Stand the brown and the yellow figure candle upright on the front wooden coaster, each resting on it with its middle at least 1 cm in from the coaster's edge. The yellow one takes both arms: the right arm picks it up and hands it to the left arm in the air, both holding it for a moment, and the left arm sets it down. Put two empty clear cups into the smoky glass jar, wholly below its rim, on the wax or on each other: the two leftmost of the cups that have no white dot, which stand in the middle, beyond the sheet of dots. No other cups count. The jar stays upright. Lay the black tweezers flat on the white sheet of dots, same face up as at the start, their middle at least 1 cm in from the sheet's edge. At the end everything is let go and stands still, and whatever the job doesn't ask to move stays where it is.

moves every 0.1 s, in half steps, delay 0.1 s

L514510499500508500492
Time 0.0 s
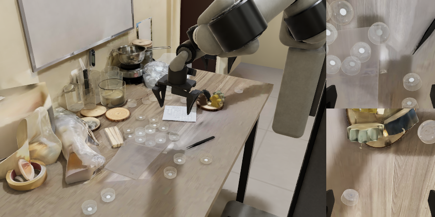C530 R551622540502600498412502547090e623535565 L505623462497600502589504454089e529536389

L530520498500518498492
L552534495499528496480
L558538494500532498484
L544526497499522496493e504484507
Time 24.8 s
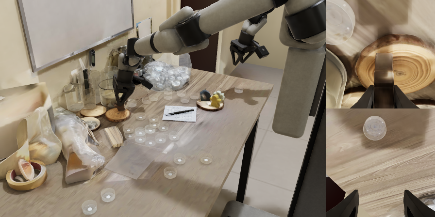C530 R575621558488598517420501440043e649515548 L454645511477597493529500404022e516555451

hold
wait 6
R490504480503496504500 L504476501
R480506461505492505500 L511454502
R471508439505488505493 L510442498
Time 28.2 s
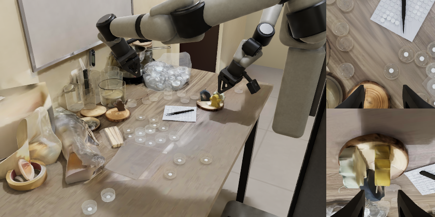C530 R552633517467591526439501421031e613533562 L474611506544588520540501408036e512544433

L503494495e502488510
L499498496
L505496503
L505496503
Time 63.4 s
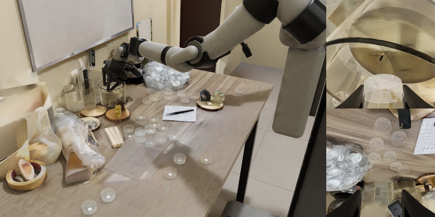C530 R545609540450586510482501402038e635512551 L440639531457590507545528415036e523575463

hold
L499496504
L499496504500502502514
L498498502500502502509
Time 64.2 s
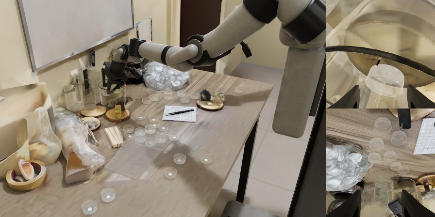C530 R545609540450586510482501402038e635512551 L440640531457590507545528415045e523574464

hold
hold
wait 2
L500478500
L500456500
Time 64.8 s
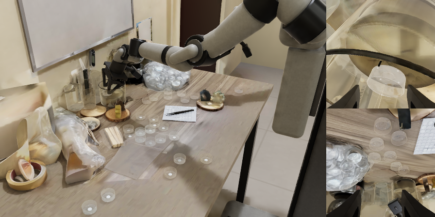C530 R545609540450586510482501402038e635512551 L440639532457590508544528415045e523574463

L499442496504492491500
L504446491507484482500
L520458490509478476500
L535462493515476472500
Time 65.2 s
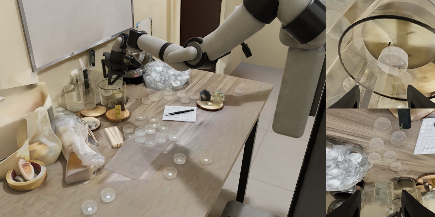C530 R545609540450586510482501402038e635512551 L441630532462592508548528417045e523575461

L559488498514478470500
L572516491512478469500
L553524489506484478500
L556520494508486478500
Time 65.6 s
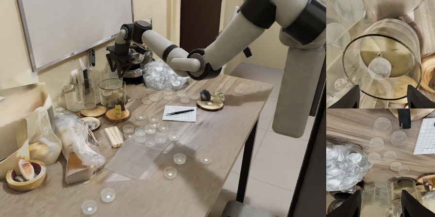C530 R545609540450586510482501402038e635512551 L451623533476596514565526429045e525582458

L567510498511480473500e512530477
L551510500508486480500e501514477
L550514494506488478505
L561512489509480474505
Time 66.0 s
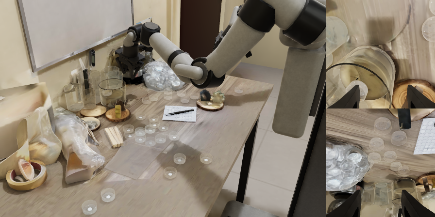C530 R545609540450586510482501402038e635512551 L463626534489598519576520438046e527588454

L553510497508486480500
L555524499510488478500e503514477
L558528496512482471500e502512471
L535522491505486483500
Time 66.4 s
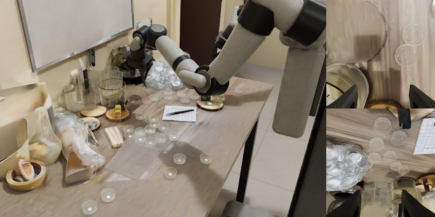C530 R545609540450586510482501402038e635512551 L474628534503597526585511448049e530593452

L517528492505488485500
L520534498508488482500
L520538496508486482500e496502480
L511528496507490486500e485490477
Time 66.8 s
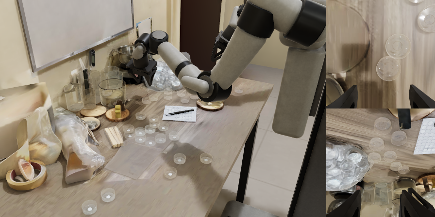C530 R545609540450586510482501402038e635512551 L479634533511594531590504456049e531595449

L498518492501496496500
L494516491
L499516496
L499516496e483484487
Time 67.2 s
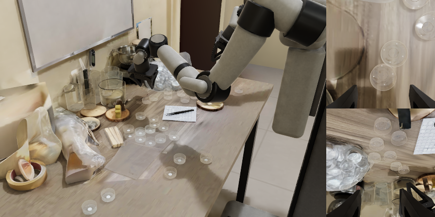C530 R545609540450586510482501402038e635512551 L480637533513593533591502458049e530594446

L501518496e481480486
L496514491
L493506495500496498500
L499510496
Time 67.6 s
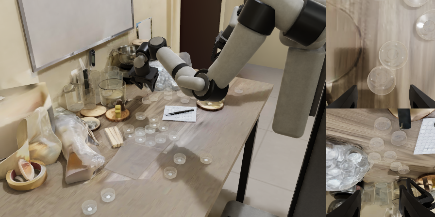C530 R545609540450586510482501402038e635512551 L481640533514593533591502458049e528593445

L500508498e491490494
Le491488494
L495500495
L495500495
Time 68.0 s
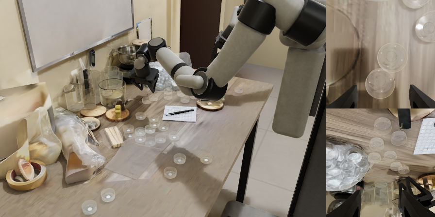C530 R545609540450586510482501402038e635512551 L481641533515593534591501458049e527592444

L497502495
L497502495
L497502496
L499502496
L497502496
L499502496
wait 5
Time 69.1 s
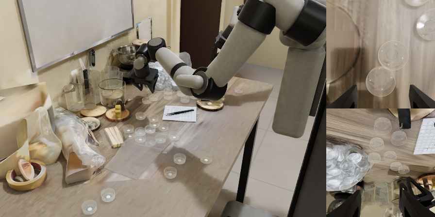C530 R545609540450586510482501402038e635512551 L481641533514593534591501459049e527591444

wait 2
L496520499
L494540499
L496548499
L503542504
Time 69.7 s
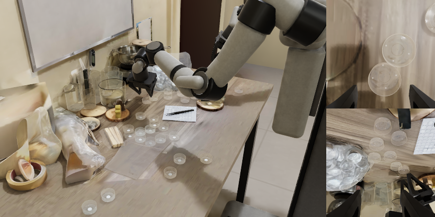C530 R545609540450586510482501402038e635512551 L479646532514593533592501460049e527592445

L503528505
L501516506
L501506506e496494501
L503502505e496494499
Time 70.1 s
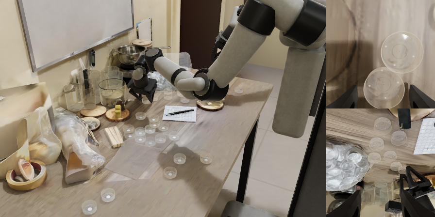C530 R545609540450586510482501402038e635512551 L480652532515593533592500460049e528593446

L502500502500500502480
L498498498500500502480
L500502498498500500490
L502502500500502500494
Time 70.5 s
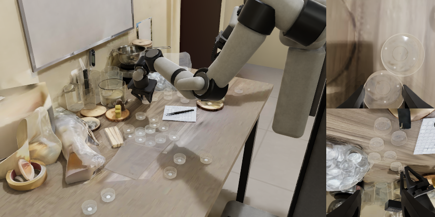C530 R545609540450586510482501402038e635512551 L480652532514593534592500460035e528592445

L502500502500502500494
L502500500500500500494
L502500502500500500505
hold
L500480500
L500458498
L496434499
L490420502501502504500
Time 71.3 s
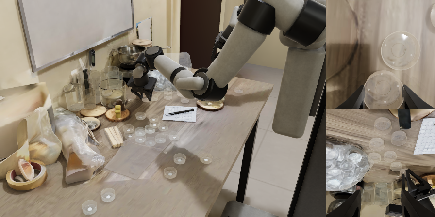C530 R545609540450586510482501402038e635512551 L479648531514593534592500461035e527591444

L481408506502500512500
L473402508505496515500e472460485
L449418511506494519500e473458497
L421434512507494523500
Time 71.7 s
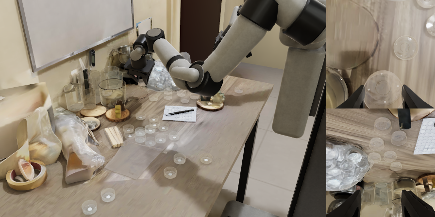C530 R545609540450586510482501402038e635512551 L475630533506593537593508463035e523586443

L417464515508494519500
L424488516505494515500
L437496519504498511500
L445496522504498511500
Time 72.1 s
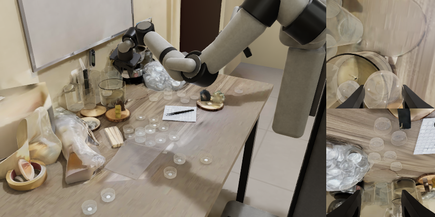C530 R545609540450586510482501402038e635512551 L459625535493591541592521468035e520580446

L449494519504498511500
L463500518504500507500
L470500512504500507500
L478498511503500505500
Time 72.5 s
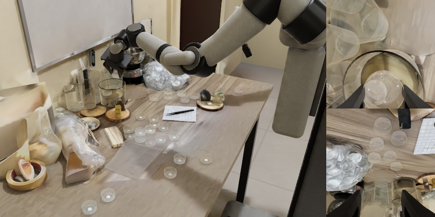C530 R545609540450586510482501402038e635512551 L449626537487590542592527470035e520577452

L488504509
L496508509
L500508508
L499506506
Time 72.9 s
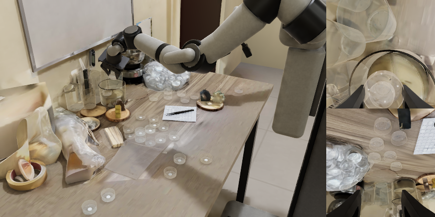C530 R545609540450586510482501402038e635512551 L447628538486589543591528471035e520576455

L497506505
L498508502
L499508504
L499504506
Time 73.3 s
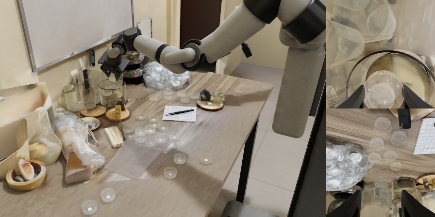C530 R545609540450586510482501402038e635512551 L446629538486589543591529471035e520575455

L501502504
L499496504
L499496504
L499496504
L501496506
L501496506
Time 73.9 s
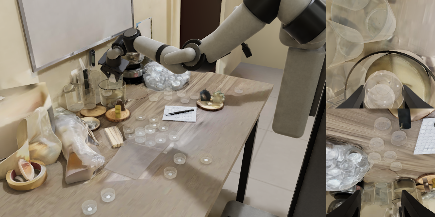C530 R545609540450586510482501402038e635512551 L446630538486589543591528471035e520575456

L501498504
hold
L499498504
L501498504
hold
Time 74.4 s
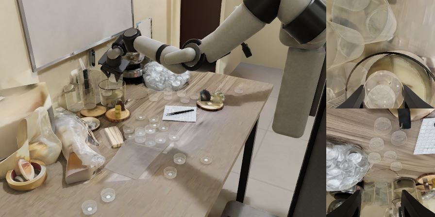C530 R545609540450586510482501402038e635512551 L446630538486589543591529471035e521575456

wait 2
L501504504502494500500
L499510506504486499500
L500518510507482496500
L504526511507480494500
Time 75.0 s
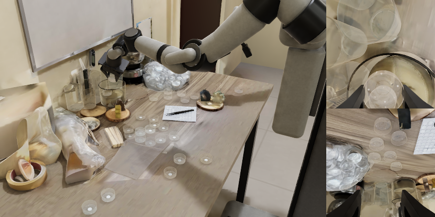C530 R545609540450586510482501402038e635512551 L446631539483588544593530477035e521576457

L504528507503488495500
L505526505
L503518504
L501512506
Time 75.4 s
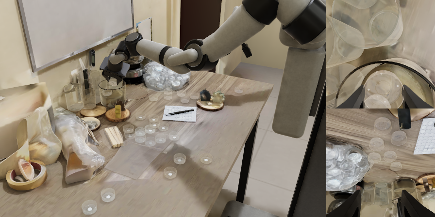C530 R545609540450586510482501402038e635512551 L446635540482588545595528484035e523576460

L501510506
L499504504
L499502504
L499504504
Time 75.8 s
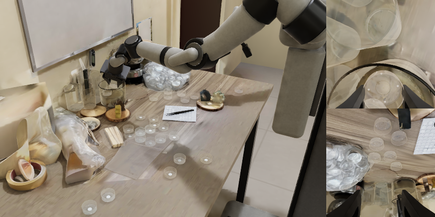C530 R545609540450586510482501402038e635512551 L446638540482588545595527484035e523576462

L500506502
hold
hold
L498500502502500500514
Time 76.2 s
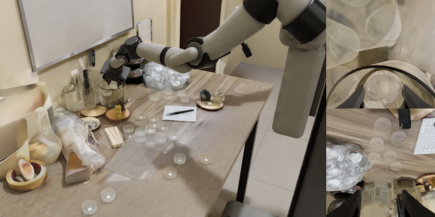C530 R545609540450586510482501402038e635512551 L446639540482588545595527484035e523575462

L498500502500500500508
hold
L501496504
L500496502
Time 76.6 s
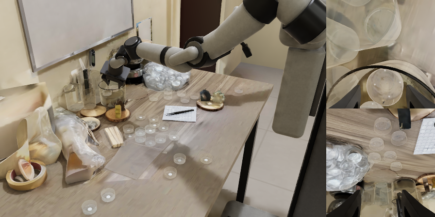C530 R545609540450586510482501402038e635512551 L446639540482588545595527484043e523575463

hold
hold
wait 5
L500480500
L500460500
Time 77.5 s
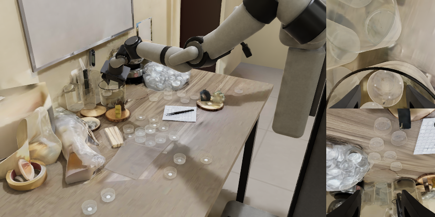C530 R545609540450586510482501402038e635512551 L446638540482588544595528484043e523575462

L502442498
L502434489
L508428461502500500510
L516428439500500500510
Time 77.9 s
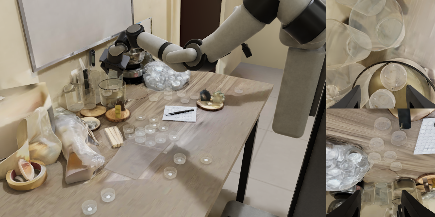C530 R545609540450586510482501402038e635512551 L446627540481587545595528484043e522576458

L514440419498498498517
L515450417497498496512
L514466432497500496512
L513472452498500498507
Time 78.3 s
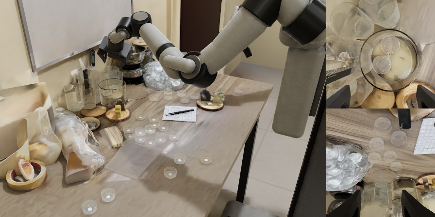C530 R545609540450586510482501402038e635512551 L449611528480587546595529485063e519580441

L512490477
L507502492
L506510499
L504508499
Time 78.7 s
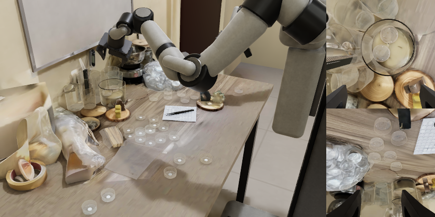C530 R545609540450586510482501402038e635512551 L450606522480587545594530485069e518580436

L504508499
L504506499
L504506501
L504506501
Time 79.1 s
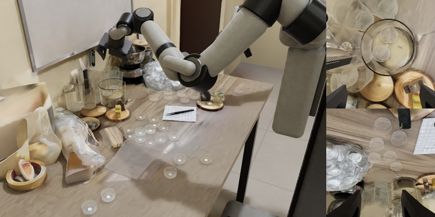C530 R545609540450586510482501402038e635512551 L450606522480587545594530485069e518580436

L504506501
L504504501
L504504501
L504506501
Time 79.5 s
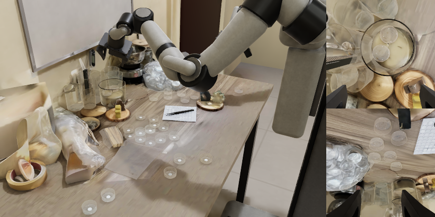C530 R545609540450586510482501402038e635512551 L450606522480587545594530485069e518580436

L504506501
L504504501
L504504501
L504506501
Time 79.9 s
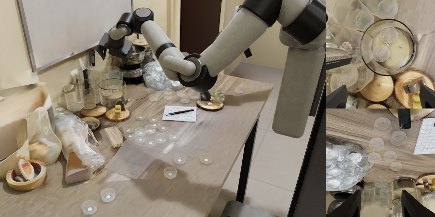C530 R545609540450586510482501402038e635512551 L450606522480587545594530485069e518580436

L504506501
L504504501
L504504501
L504504501
L504504501
L504506501
L504504501
L504502501
done
